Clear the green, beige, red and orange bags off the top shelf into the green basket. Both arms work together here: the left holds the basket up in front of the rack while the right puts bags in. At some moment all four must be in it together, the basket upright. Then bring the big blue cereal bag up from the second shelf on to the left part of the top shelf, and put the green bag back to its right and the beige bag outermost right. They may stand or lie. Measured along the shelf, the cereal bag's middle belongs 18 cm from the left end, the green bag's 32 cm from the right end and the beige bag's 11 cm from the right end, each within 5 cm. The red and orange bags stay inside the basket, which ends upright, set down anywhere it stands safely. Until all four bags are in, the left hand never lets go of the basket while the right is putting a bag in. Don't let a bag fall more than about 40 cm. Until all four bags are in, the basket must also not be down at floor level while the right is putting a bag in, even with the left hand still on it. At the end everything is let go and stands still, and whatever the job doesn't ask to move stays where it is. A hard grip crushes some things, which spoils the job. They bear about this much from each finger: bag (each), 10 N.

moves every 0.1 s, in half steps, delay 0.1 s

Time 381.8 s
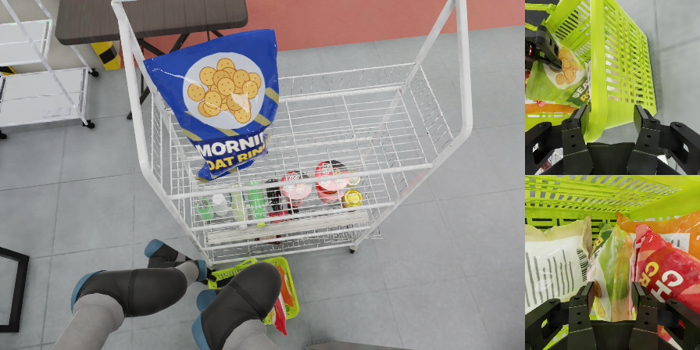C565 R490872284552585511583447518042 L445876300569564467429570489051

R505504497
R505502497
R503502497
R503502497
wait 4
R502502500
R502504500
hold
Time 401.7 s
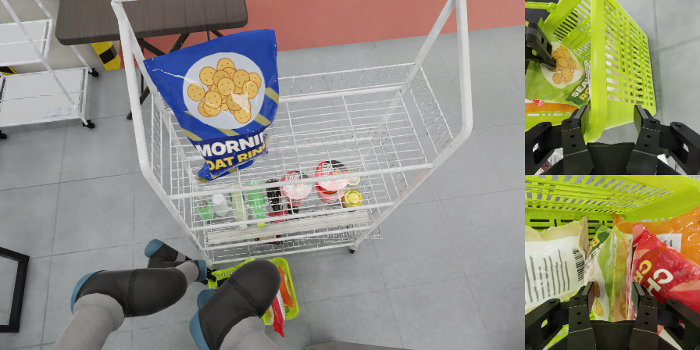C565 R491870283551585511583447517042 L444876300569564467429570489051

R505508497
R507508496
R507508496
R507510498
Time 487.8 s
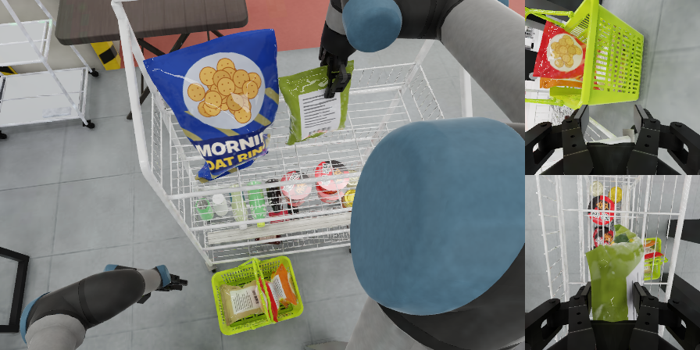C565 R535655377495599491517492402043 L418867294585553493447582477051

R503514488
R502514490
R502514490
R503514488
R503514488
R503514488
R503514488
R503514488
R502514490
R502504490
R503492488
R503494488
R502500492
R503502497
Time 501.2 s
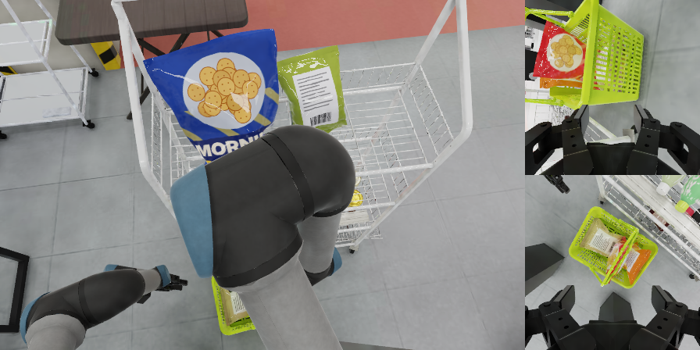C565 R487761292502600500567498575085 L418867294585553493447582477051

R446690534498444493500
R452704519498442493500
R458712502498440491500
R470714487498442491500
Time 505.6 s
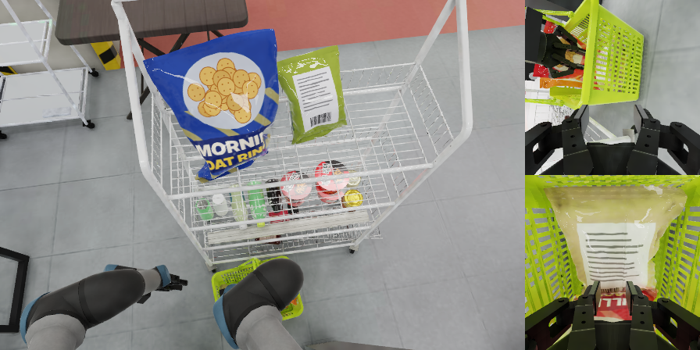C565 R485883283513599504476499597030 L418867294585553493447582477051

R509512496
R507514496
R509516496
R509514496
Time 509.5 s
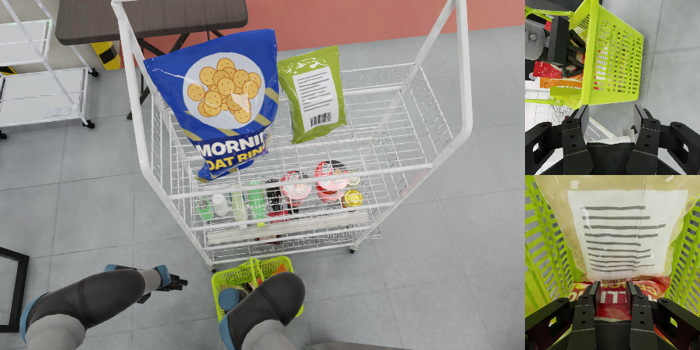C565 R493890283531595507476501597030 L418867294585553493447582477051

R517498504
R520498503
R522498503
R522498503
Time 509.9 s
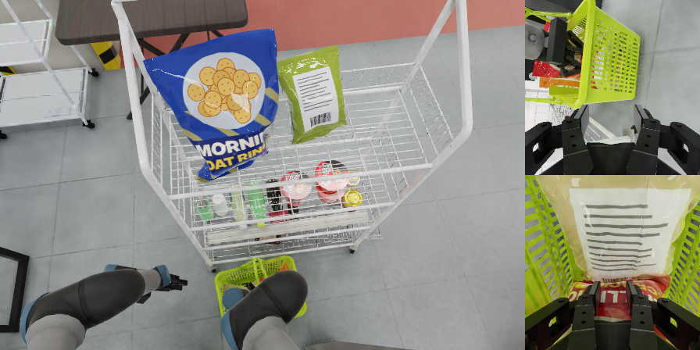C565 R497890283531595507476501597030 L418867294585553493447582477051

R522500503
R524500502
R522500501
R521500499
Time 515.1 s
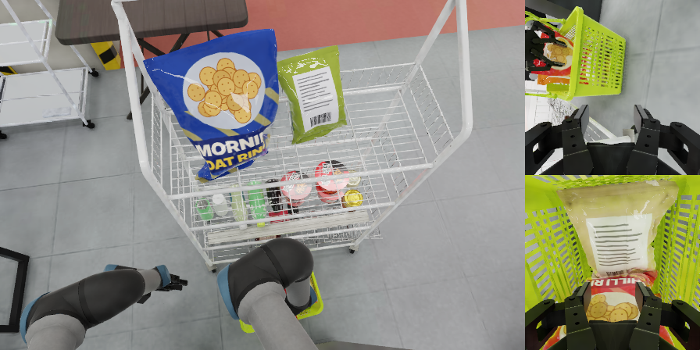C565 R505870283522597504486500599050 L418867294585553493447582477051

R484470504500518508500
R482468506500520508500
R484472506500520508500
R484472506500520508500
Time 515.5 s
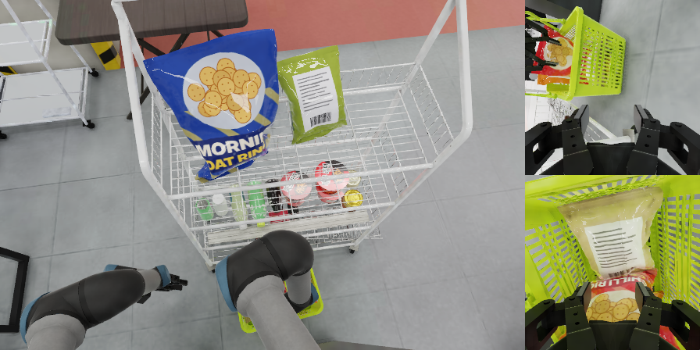C565 R503866283518598501496499600050 L418867294585553493447582477051

R484470506500520508500
R482468506500522508500
R484472504500520508500
R488474505502526509500
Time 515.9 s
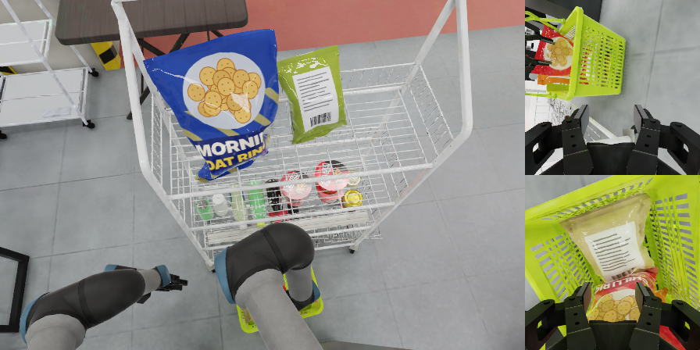C565 R501861284514599499509500600050 L418867294585553493447582477051

R488474505502534507500
R492478506502542507500
R492482506503542505500
R497486505503542505500
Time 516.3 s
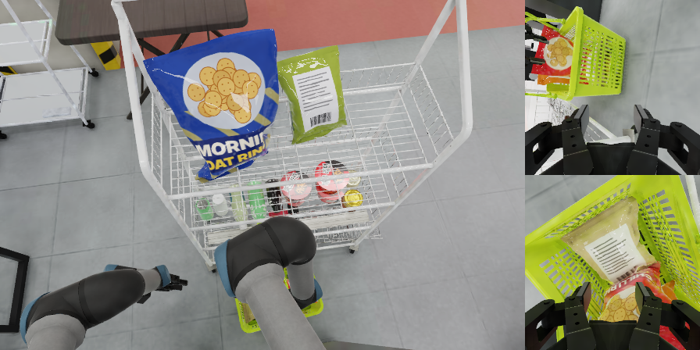C565 R500857284509600497530500595050 L418867294585553493447582477051

R497486505503542503500
R497488505503544503500
R496488507503542503500
R496486507503542505500
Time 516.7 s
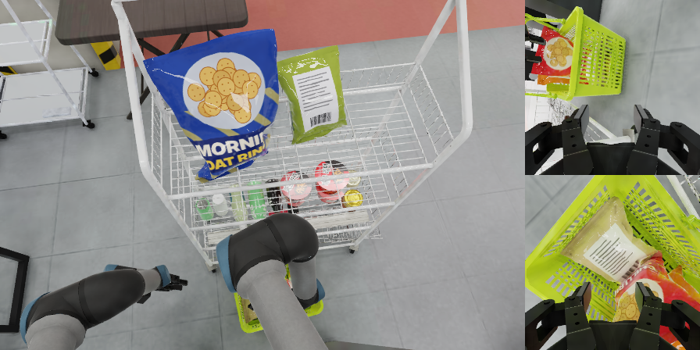C565 R499855284507600497555499584050 L418867294585553493447582477051

R497486505503542505500
R497486505503544503500
R497488505503542503500
R496486507503542503500
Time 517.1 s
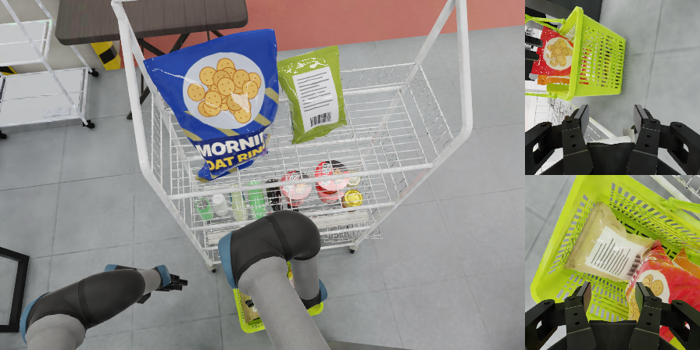C565 R499853284505600497575498566050 L418867294585553493447582477051

R497486505505542505500
R497486505503544503500
R497488505503542503500
R499488506503540503500
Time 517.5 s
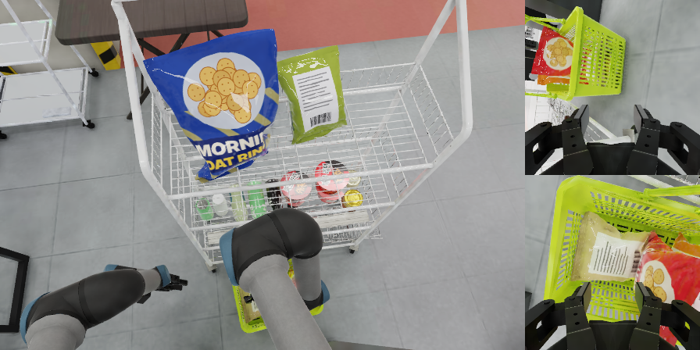C565 R499851285502600499591499541050 L418867294585553493447582477051

R503488505503536505500
R515492508501524502500
R525496508500512502500
R529498509
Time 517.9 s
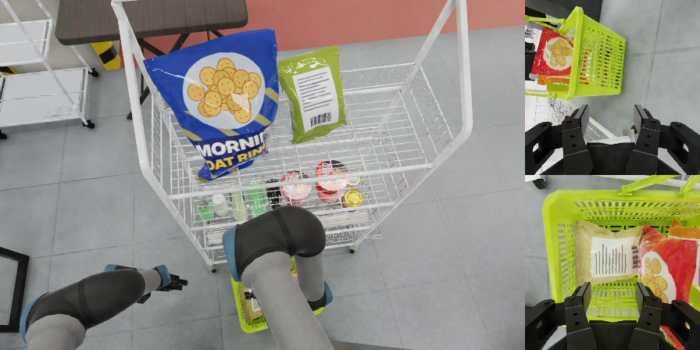C565 R501849285501600500597500525050 L418867294585553493447582477051

R530498505
R530498505
R532500504
R522500501
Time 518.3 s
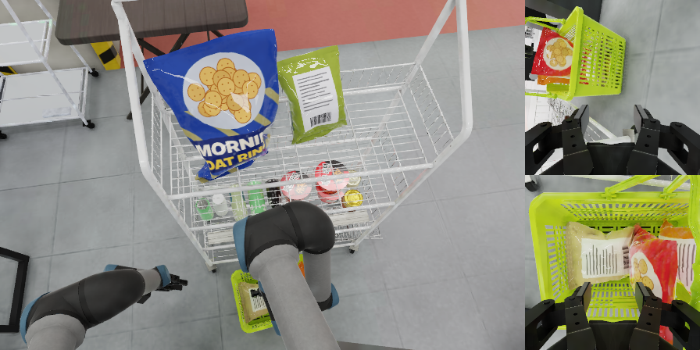C565 R506849287500600500597500524050 L418867294585553493447582477051

R522502501
R524502502
R532502504
R525500500
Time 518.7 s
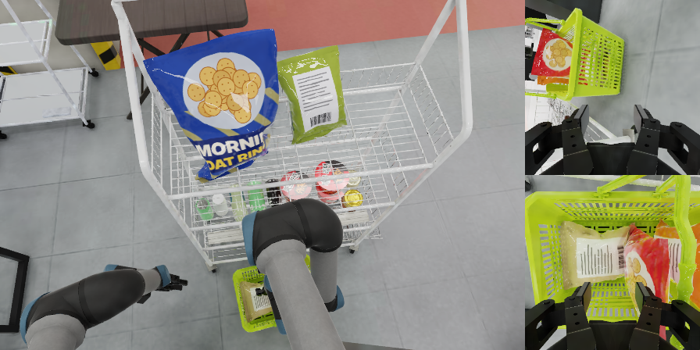C565 R511849288500600500597500524050 L418867294585553493447582477051

R525496500
R525494500
R527494500
R515484499
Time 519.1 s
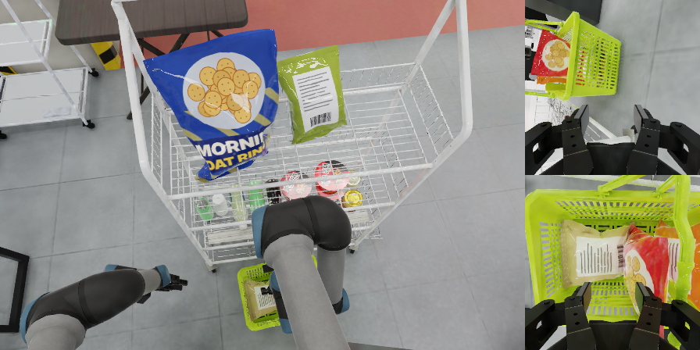C565 R516848289500600500597500524050 L418867294585553493447582477051

R506474499
R500468500
R500478502
R505480503
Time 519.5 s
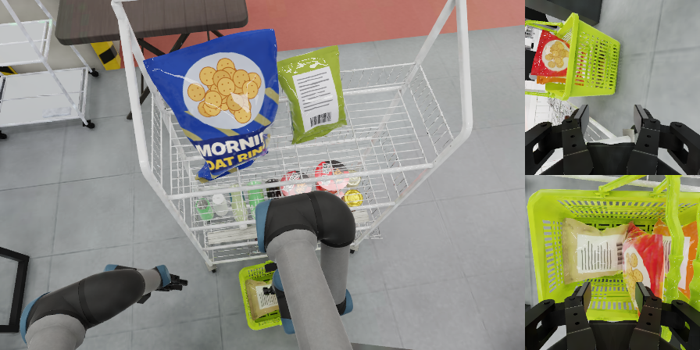C565 R517844288500600499597500524050 L418867294585553493447582477051

R511476505
R511476507
R517486508
R522496510
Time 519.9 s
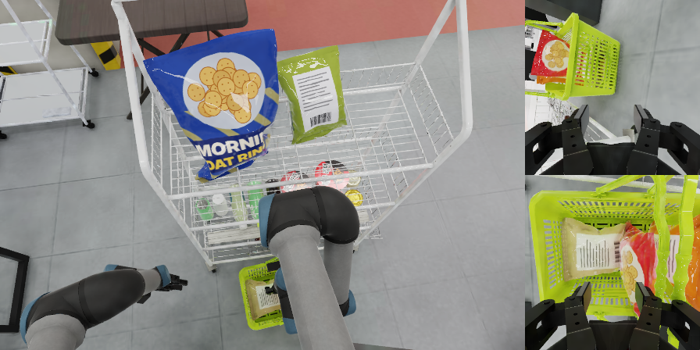C565 R519841288500600499597500524050 L418867294585553493447582477051

R531498510
R525500506
R526500504
R528500505
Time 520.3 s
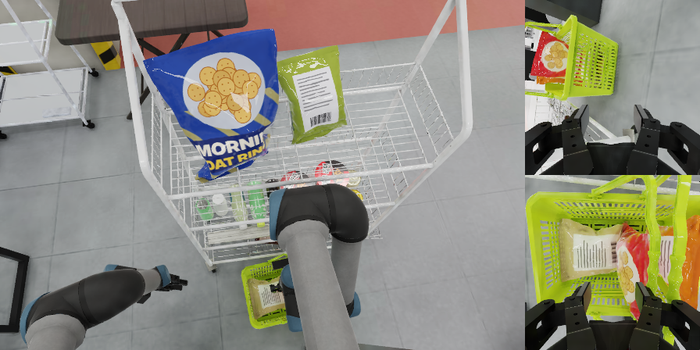C565 R524840290500600500597500524050 L418867294585553493447582477051

R532500506
R528502503
R526502502
R528502503
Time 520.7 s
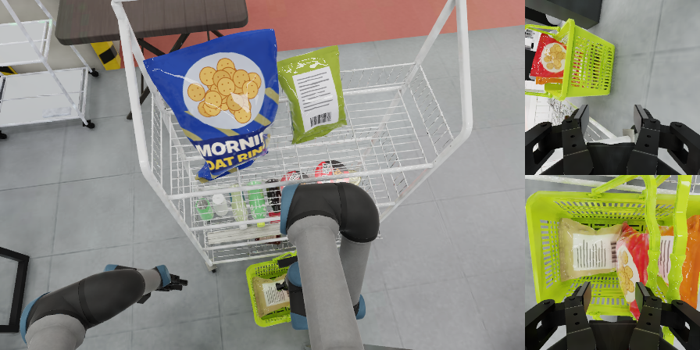C565 R529840291500600500597500524050 L418867294585553493447582477051

R532502504
R529502501
R521502499
R515500499
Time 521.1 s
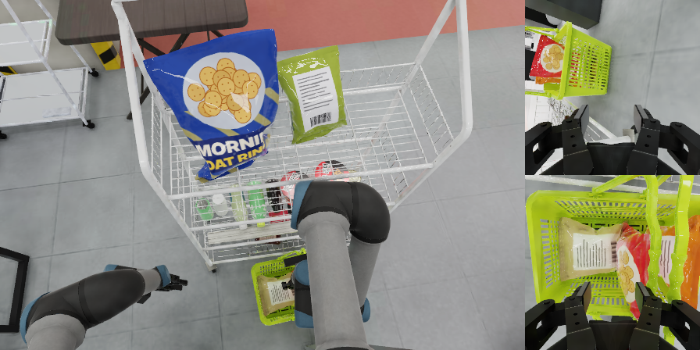C565 R534840292500600500597500524050 L418867294585553493447582477051

R499500496
R485500494
R475500492
R477500494
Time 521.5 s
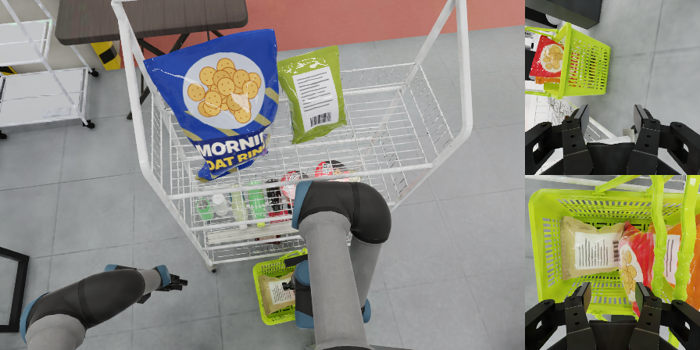C565 R534840292500600499597500524050 L418867294585553493447582477051

R482506500
R485510501
R489514501
R490514500
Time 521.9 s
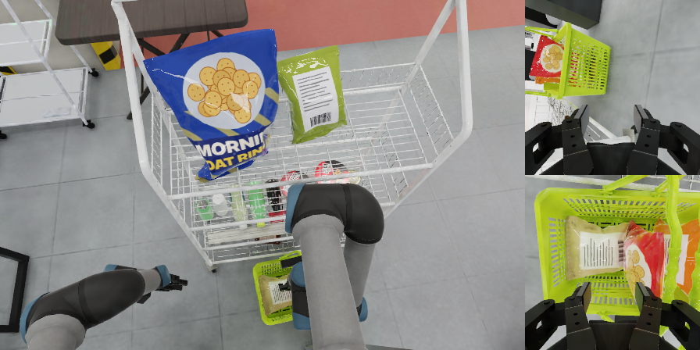C565 R531841291500600499597500524050 L418867294585553493447582477051

R494510501
R496510501
R498510500
R498512500
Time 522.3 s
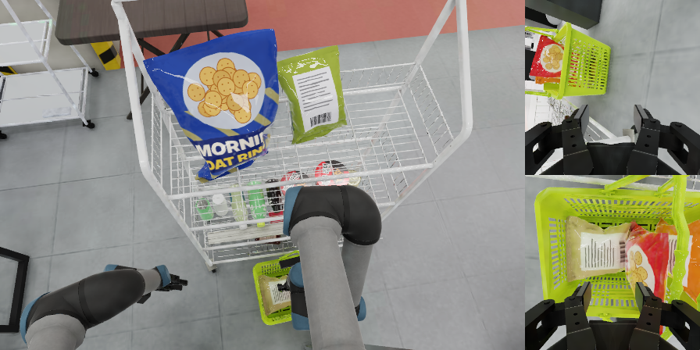C565 R530843291500600499597500524050 L418867294585553493447582477051

R498512500
R498512500
R498510500
R498508500
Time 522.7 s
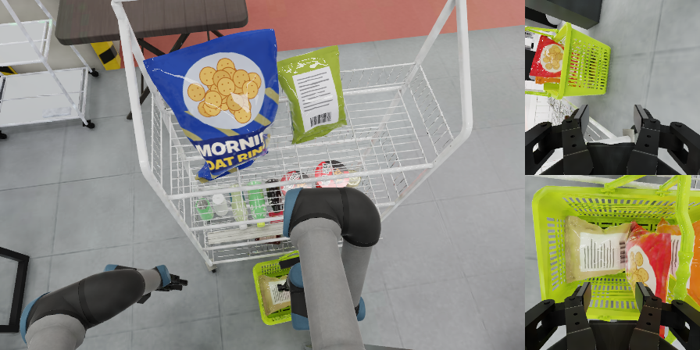C565 R530845291500600499597500524050 L418867294585553493447582477051

R498508501
R498508500
R498508500
R498508500
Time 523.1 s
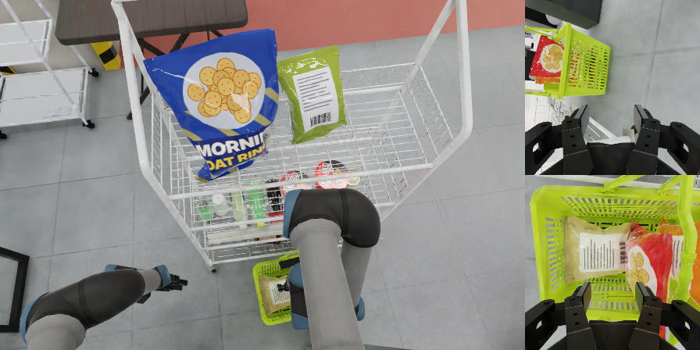C565 R530846291500600499597500524050 L418867294585553493447582477051

R498508500
R498508500
R498506500
R498506501
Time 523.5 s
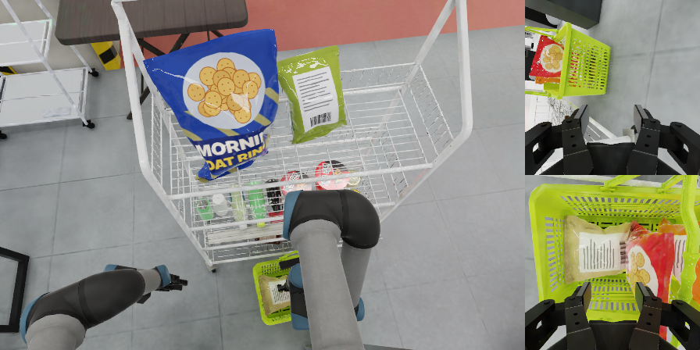C565 R530847291500600499597500524050 L418867294585553493447582477051

R498508500
R498508500
R498508500
R498506500
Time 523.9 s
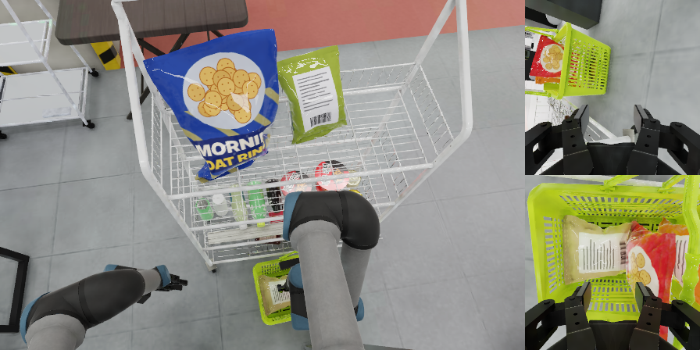C565 R530848291500600499597500524050 L418867294585553493447582477051

R498504500
hold
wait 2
R490510500
R480518499502502500500
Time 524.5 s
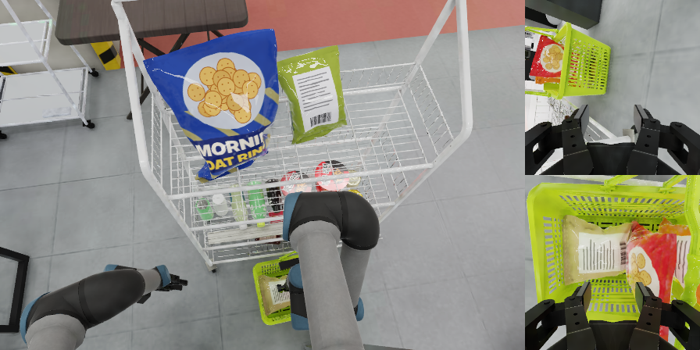C565 R530848291500600499597500524050 L418867294585553493447582477051

R480516497
R480516497
R480518497
R474522498
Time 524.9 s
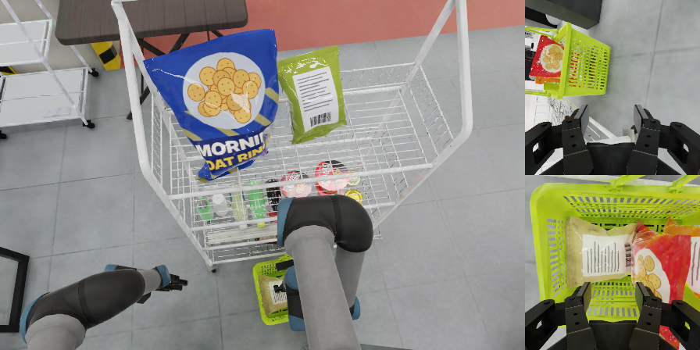C565 R526851291500600500597500523050 L418867294585553493447582477051

R474522498
R478518499
R478520497
R478520497
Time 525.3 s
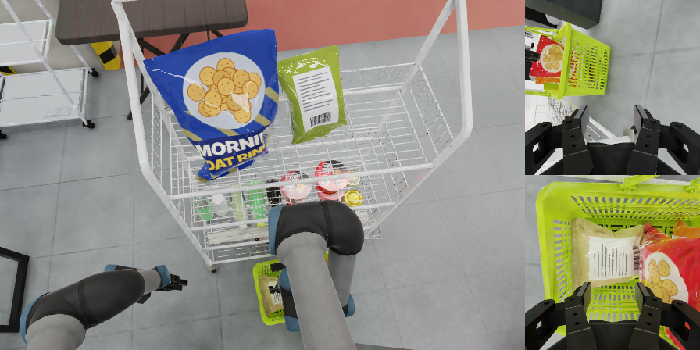C565 R522855291500600500597500523050 L418867294585553493447582477051

R474522496498502500500
R474522498
R478518497
R480520497
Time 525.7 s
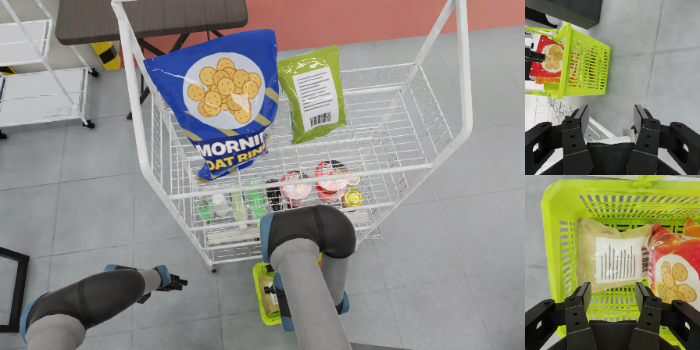C565 R518859290500600500597500523050 L418867294585553493447582477051

R480522497
R476524496
R476524496
R484516496500502500500
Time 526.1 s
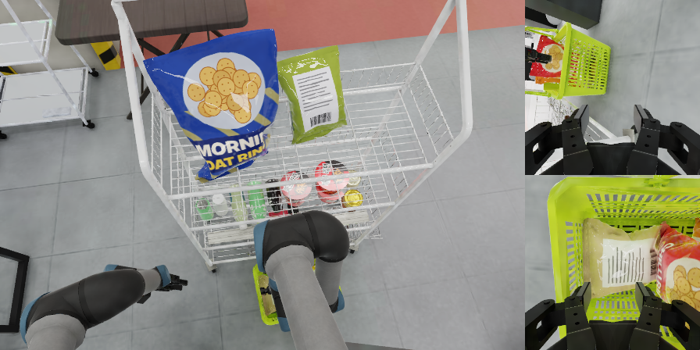C565 R514863290500600500597500523050 L418867294585553493447582477051

R486518497
R487522495
R481528495
R486522497
